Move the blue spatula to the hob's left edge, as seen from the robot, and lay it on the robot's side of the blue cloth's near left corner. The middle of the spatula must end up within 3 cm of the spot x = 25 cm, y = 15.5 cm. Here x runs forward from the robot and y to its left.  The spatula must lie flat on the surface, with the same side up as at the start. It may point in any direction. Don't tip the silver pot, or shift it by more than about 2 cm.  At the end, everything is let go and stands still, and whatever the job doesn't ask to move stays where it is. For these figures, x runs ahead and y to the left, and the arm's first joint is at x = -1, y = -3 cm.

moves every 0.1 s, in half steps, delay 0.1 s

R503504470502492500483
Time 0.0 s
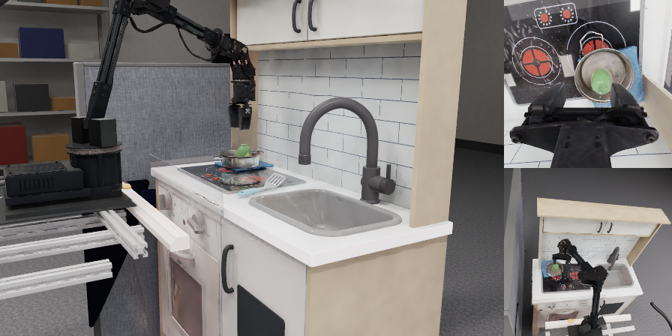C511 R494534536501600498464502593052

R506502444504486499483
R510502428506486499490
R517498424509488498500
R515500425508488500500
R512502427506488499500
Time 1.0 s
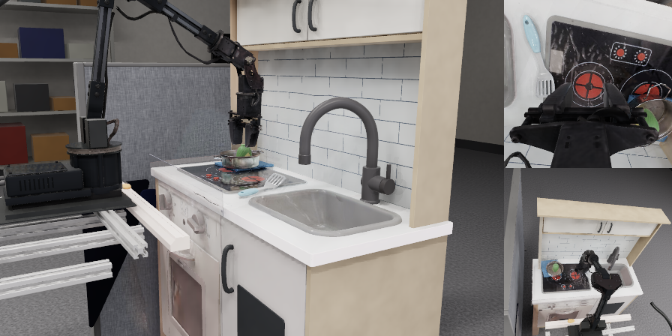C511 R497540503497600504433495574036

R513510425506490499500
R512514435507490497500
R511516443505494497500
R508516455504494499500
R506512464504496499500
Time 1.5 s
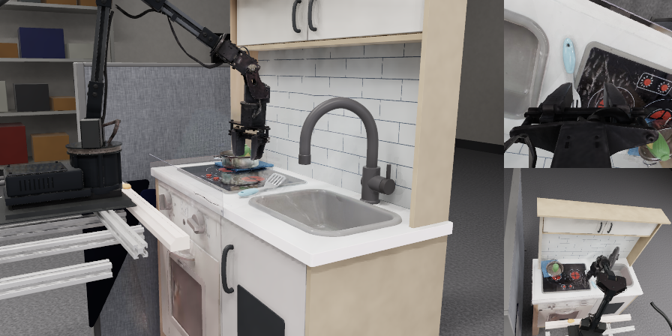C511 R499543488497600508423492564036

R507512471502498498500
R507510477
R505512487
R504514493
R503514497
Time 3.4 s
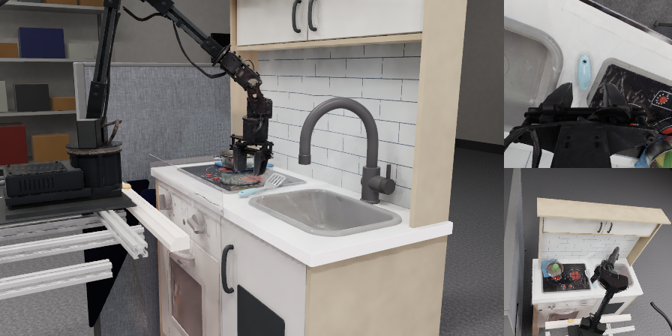C511 R500550483498600509423493563036

R497536497
R497528497
R497522497
R496518499
R498512500
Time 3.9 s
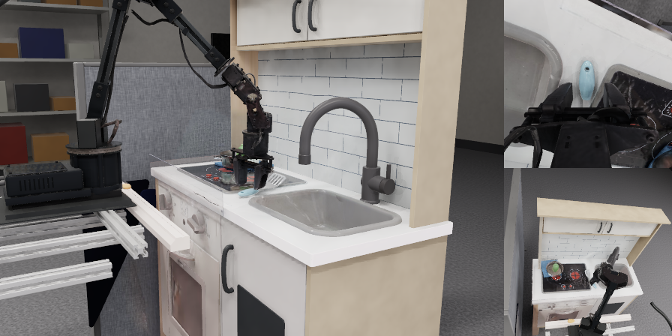C511 R499557482498600509423492563036

R500512500
R500516500
R498516500
R496512499
R498506500
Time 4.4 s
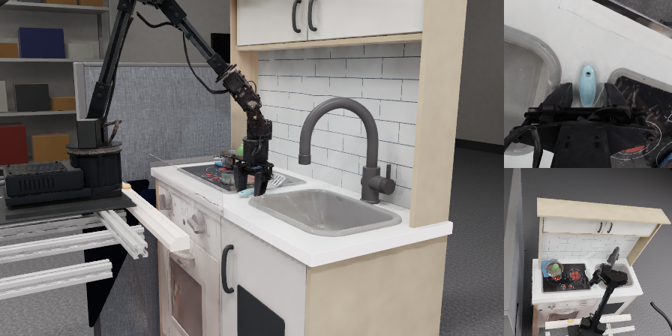C511 R500559482498600509423492563036

hold
hold
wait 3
R500502500500498502464
R498502500500498502465
R498500500500500500478
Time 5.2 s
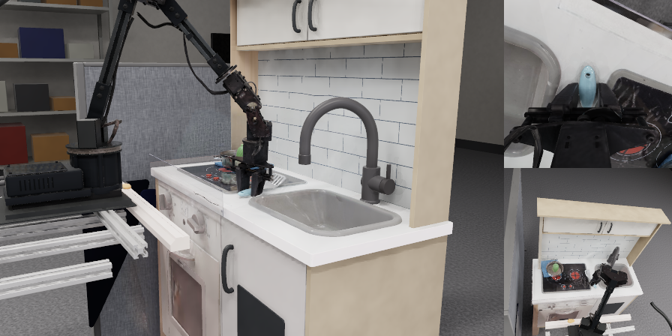C511 R499560482497600509423492563018

R500500500500500500483
R500500500500500500483
R500500500500500500483
R501478506
R503458513
R485432531
R469412548
R479436538501494494490
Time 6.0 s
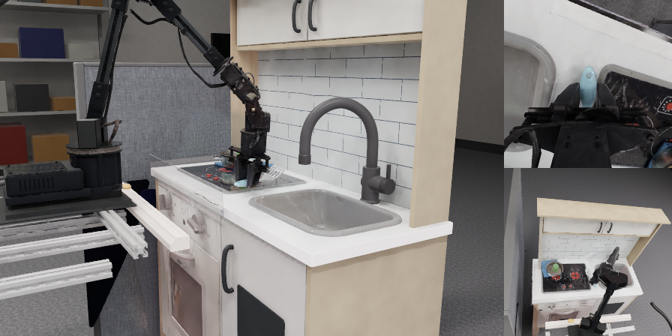C511 R497550485497599510426491566018

R487476520500494498490
R495496505
R497496503
R495496503
R497496503
R498498502
hold
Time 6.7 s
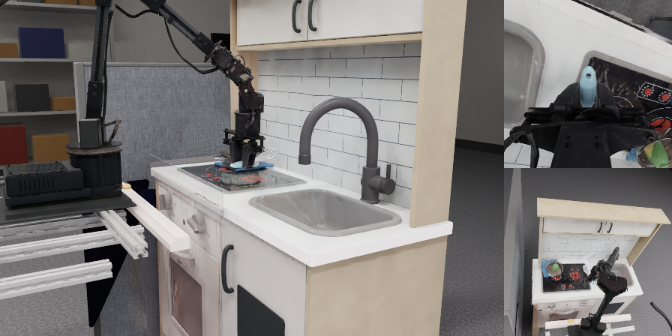C511 R496547488498599511424491565018

hold
hold
R480496524498498500490
R459494544
R457494548497496497490
R460492549497496497490
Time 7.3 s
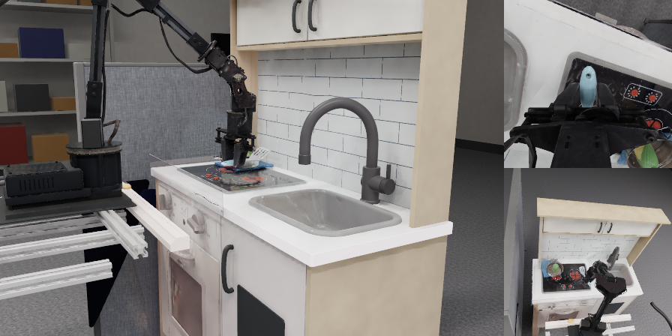C511 R489547494495600508424491565018

R457492554497496497490
R462494549499494496490
R462494551499494496490
R460494552
R462494551499494496490
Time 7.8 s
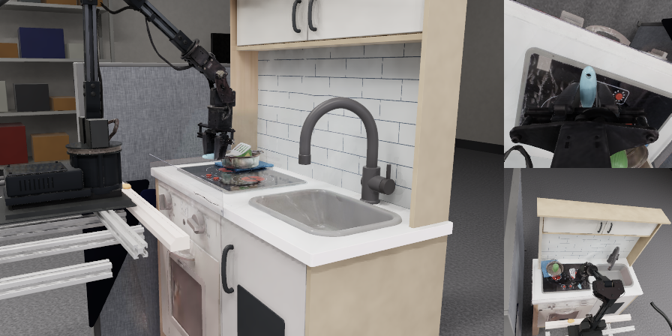C511 R479546506495600505424493565018

R462496551497494495490
R459496556
R462496551
R462498553498494498490
R462500559
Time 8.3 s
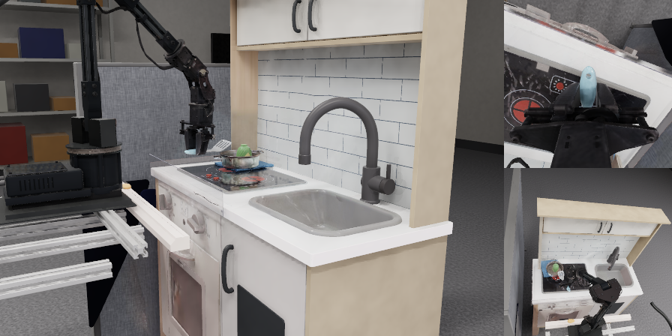C511 R469546517497600501424497565018

R467500556498496498490
R467510554
R465518556
R468520552500496498490
R480528536
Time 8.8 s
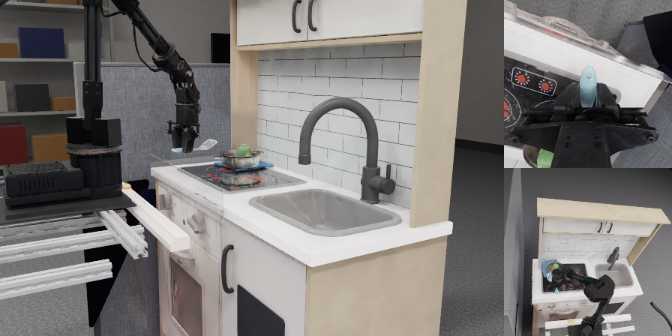C511 R460548529498600498423499564018

R490532526
R496532520
R497528516
R497522514
R499518514
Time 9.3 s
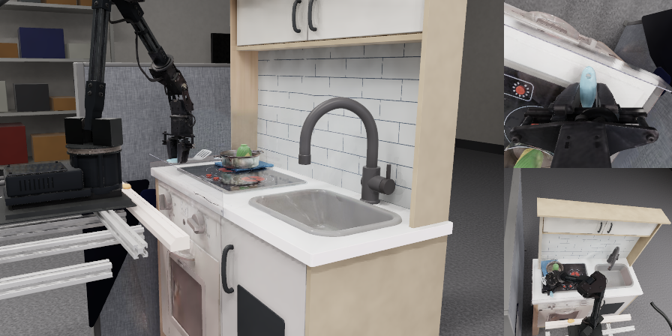C511 R458555533498600498422500563018

R501514513
R502514511
R502514509
R502514509
R503512507
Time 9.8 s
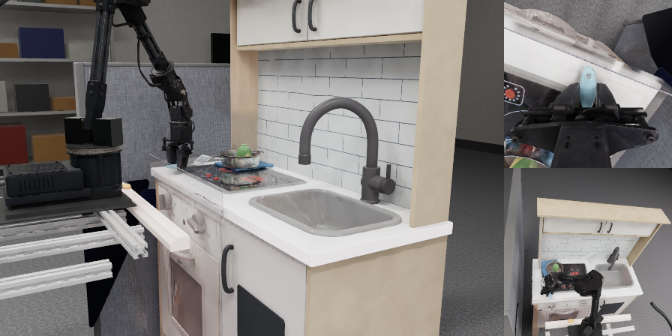C511 R457558534499600499422500563018

R503506505
R503502507
R503502505
R503502505
R505502505
R501500504
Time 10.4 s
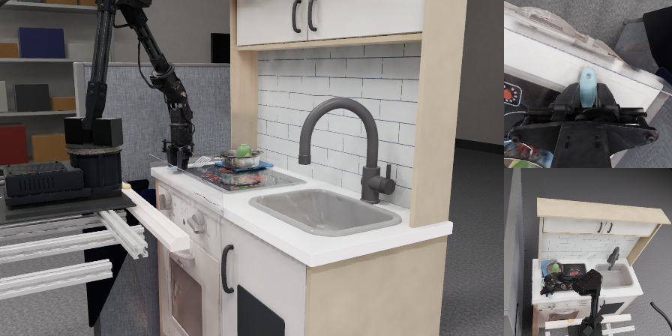C511 R458559534499600499422500563018

hold
hold
R502500502500500500519
R502500502500498500519
R500500500500500500516
hold
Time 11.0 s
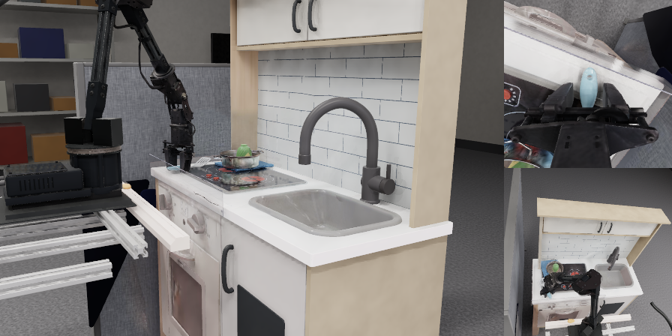C511 R458559534499600499422500563036

hold
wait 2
R500474502
R502450500
R500420500
R502402500
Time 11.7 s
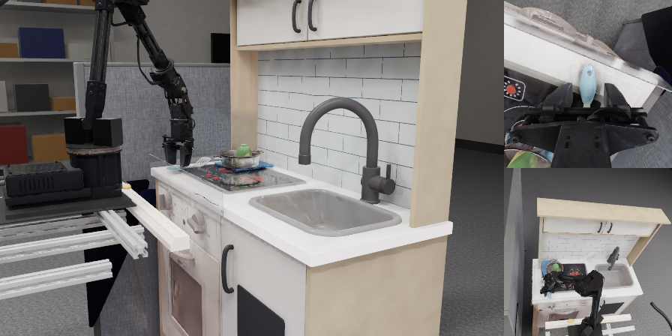C511 R457552534498600499422500562036

R504434501
R504474501
R501496496
R501500494
R501500494
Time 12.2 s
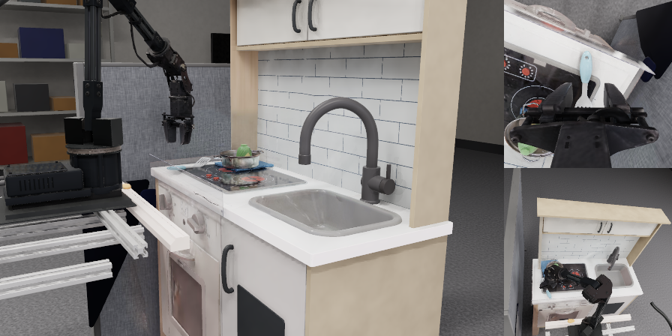C511 R458543535499600501422499562036

R501500496
hold
hold
hold
hold
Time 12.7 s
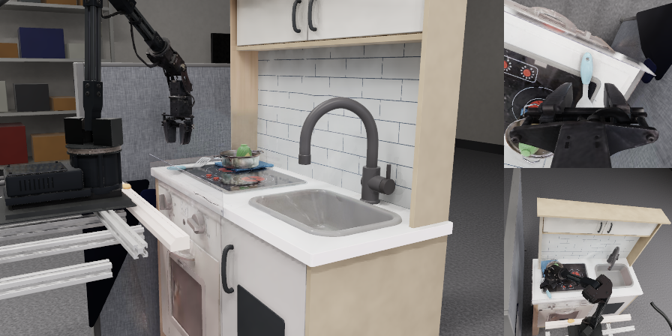C511 R458543535499600501422499562036

hold
hold
hold
hold
hold
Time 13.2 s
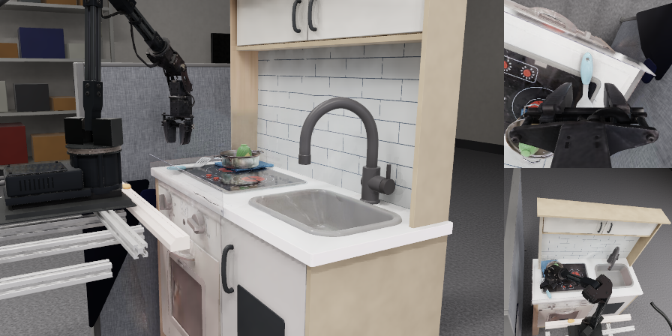C511 R458543535499600501422499562036

hold
hold
hold
hold
hold
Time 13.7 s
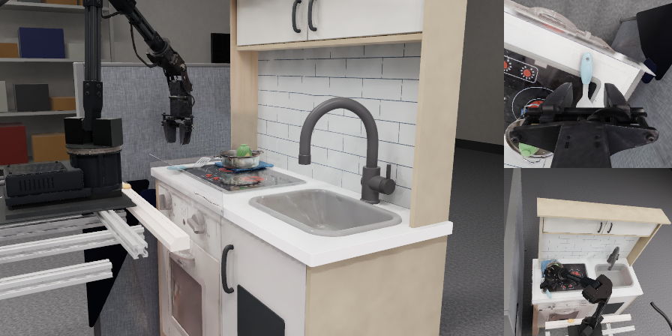C511 R458543535499600501422499562036

done
